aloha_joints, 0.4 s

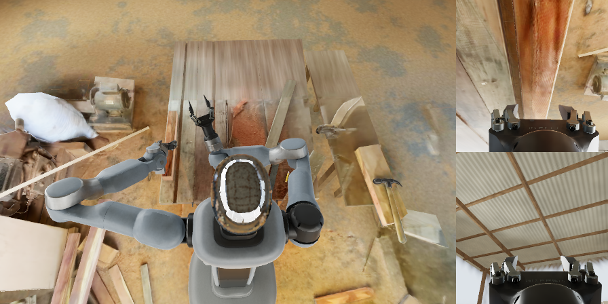R joints -171 -79 105 84 28 36 77, 586 144 346, 72 31 62, 39 -92 -1, 69. L joints -44 -16 101 -116 73 -5 38, 541 325 71, 74 0 -67, 0 100 0, 68. Camera -161 38 1205, 48 -2 -88, -4 -100 1
[-0.762, -0.276, 1.769, -2.026, 1.273, -0.080, 0.667, 0.65, -2.992, -1.376, 1.841, 1.471, 0.489, 0.628, 1.351, 0.67]

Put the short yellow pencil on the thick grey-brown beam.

[-0.859, -0.140, 1.640, -2.117, 1.230, -0.293, 0.700, 0.50, -2.992, -1.376, 1.841, 1.471, 0.489, 0.628, 1.351, 0.68]
